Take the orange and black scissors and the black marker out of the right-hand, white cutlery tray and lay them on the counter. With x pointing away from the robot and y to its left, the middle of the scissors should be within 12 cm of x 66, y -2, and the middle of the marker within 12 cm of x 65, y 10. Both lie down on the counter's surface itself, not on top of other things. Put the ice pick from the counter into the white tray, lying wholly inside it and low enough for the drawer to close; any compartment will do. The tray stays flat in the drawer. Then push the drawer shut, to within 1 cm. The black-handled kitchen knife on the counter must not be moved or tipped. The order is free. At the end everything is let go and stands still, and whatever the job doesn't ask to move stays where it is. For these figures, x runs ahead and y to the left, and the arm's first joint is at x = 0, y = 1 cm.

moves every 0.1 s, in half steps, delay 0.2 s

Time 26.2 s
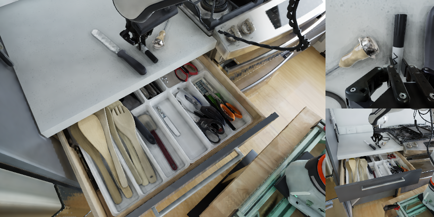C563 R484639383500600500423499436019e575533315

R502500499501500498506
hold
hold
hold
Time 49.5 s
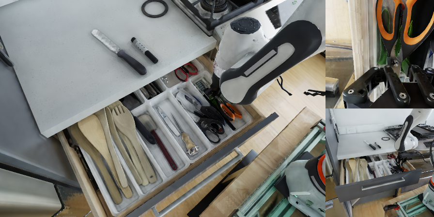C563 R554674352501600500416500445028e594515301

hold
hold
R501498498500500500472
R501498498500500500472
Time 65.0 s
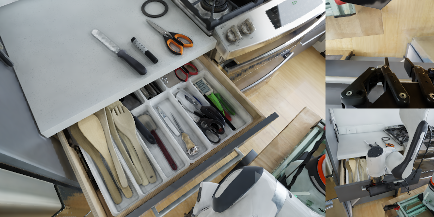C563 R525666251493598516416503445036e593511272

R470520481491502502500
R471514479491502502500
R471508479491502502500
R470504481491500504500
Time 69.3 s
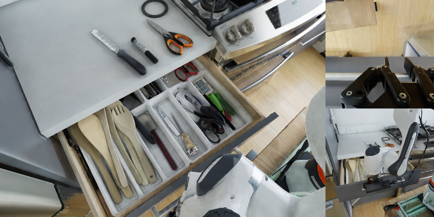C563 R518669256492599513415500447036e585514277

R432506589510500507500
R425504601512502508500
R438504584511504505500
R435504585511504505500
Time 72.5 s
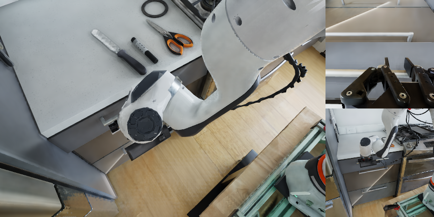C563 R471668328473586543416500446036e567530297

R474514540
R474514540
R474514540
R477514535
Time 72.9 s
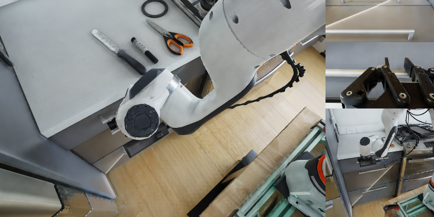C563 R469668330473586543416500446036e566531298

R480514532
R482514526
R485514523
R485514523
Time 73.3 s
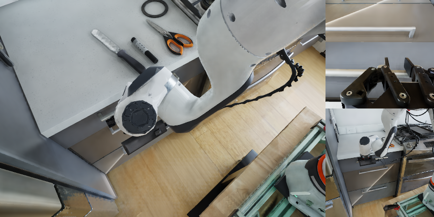C563 R468668332473586544415500447036e565532299

R485514523
R487512521
R488510519
R491508516
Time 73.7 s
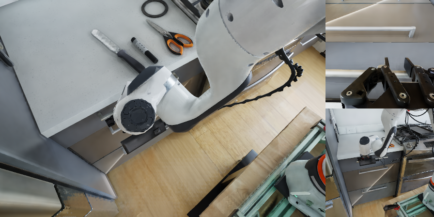C563 R468668333473586543416500446036e565532300

R495506511
R495502509
R498498508
R498496508
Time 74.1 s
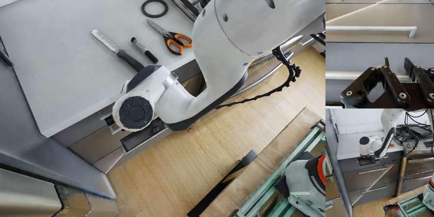C563 R467670334473587542416500446036e564533301

R498496508
R498496508
R513490483
R529486458
R546476434
R561470412
R580456396493500494520
R596446395488500490520
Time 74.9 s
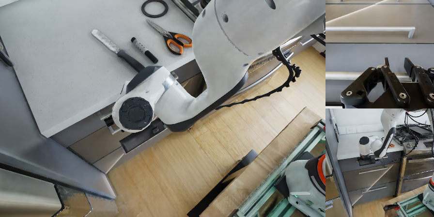C563 R467669330473587541416499446036e566532299

R607430398480502484540
R616418403475500478531
R602438430483498480522
R586462456494498486512
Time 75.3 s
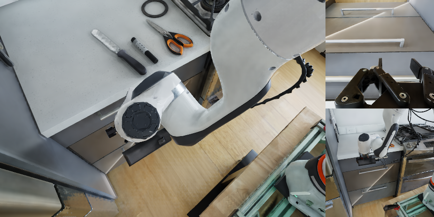C563 R474660317476592532415497447069e572524295

R572490473499498489500
R561508478501500490500
R550512479500500492500
R544510479500500492500
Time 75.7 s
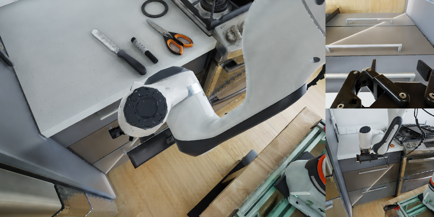C563 R479654314478593529416497446081e580519292

R537504482500500494500
R526498489
R514494496
R506496502
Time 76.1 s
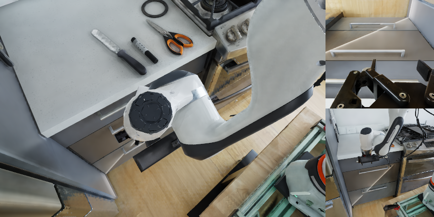C563 R484656311481594528416500446081e581518291

hold
R498502501
R496504501
R494504498
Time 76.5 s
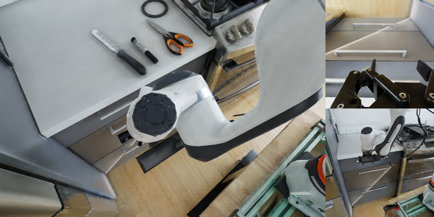C563 R485655312482594529416500446081e582517290

R494504498
R494504498
R494504498
R494504498
R494504498
R494504498
R494504498
R494502500
R494500500
R496500501
hold
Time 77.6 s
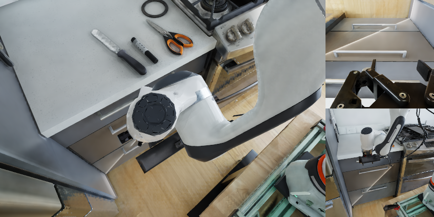C563 R485656312482594529416500446081e582517290

hold
hold
hold
hold
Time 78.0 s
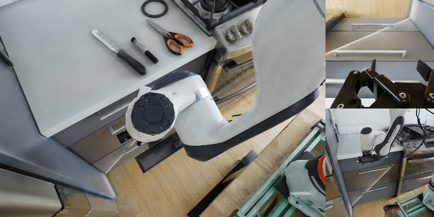C563 R484656312482594529416500446081e581518291

hold
hold
hold
hold
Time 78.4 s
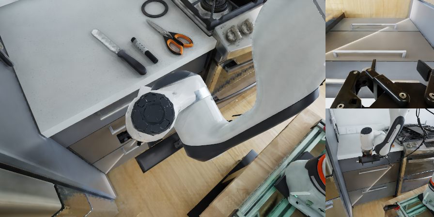C563 R484656312482594529416500446081e581518291

hold
hold
hold
hold
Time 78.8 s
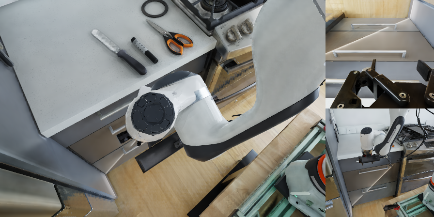C563 R484656312482594529416500446081e581518291

hold
hold
hold
hold
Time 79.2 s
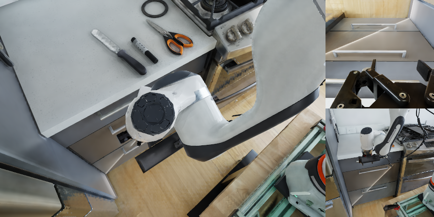C563 R484656312482594529416500446081e581518291

done
